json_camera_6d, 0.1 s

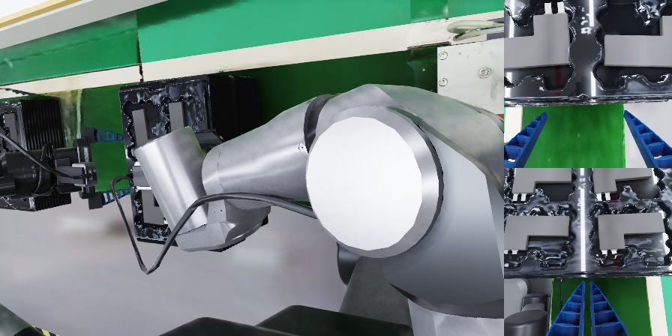R -57 -6 726, 2 -10 99, -7 -99 -10, 6. L -261 -8 896, 86 -12 50, 7 99 11, 101. Camera 781, -53 13 -84
{"right": {"position": [-0.057, -0.006, 0.726], "rotation": [-0.997, 0.069, 0.028, -0.072, -0.992, -0.101], "gripper": 0.006}, "left": {"position": [-0.261, -0.008, 0.896], "rotation": [0.507, 0.055, -0.860, 0.074, 0.992, 0.107], "gripper": 0.101}}

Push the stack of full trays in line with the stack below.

{"right": {"position": [-0.055, -0.008, 0.729], "rotation": [-0.997, 0.071, 0.021, -0.073, -0.992, -0.102], "gripper": 0.006}, "left": {"position": [-0.261, -0.008, 0.895], "rotation": [0.507, 0.056, -0.860, 0.074, 0.991, 0.108], "gripper": 0.101}}
